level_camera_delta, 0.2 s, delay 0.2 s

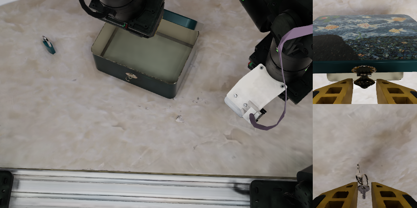R 202 606 280, 16 98 14, -67 1 74, 12. L -30 539 356, 13 95 28, 91 0 -42, 23. Camera 709, 0 93 37, 100 0 0

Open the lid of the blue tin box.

R500500500500500500488 L494494496498500503498
